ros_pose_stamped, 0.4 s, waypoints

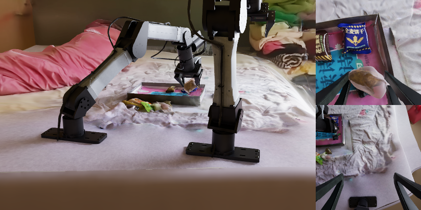R 268 -273 309, 48 -1 -88, -1 -100 1, 98. L 531 -37 61, 43 -8 -90, -13 -99 3, 62. Camera -917 -303 420, 92 26 -29, 27 -96 0
right_pose: {position: {x: 0.2677, y: -0.2728, z: 0.3094}, orientation: {x: 0.969, y: -0.002, z: 0.249, w: 0.004}}
right_gripper: {position: 0.0981}
left_pose: {position: {x: 0.5314, y: -0.0375, z: 0.0609}, orientation: {x: 0.973, y: -0.058, z: 0.221, w: 0.029}}
left_gripper: {position: 0.0619}

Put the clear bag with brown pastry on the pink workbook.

right_pose: {position: {x: 0.2678, y: -0.2727, z: 0.3097}, orientation: {x: 0.968, y: -0.002, z: 0.249, w: 0.004}}
right_gripper: {position: 0.0982}
left_pose: {position: {x: 0.5242, y: -0.0416, z: 0.0503}, orientation: {x: 0.974, y: -0.065, z: 0.213, w: 0.028}}
left_gripper: {position: 0.0722}
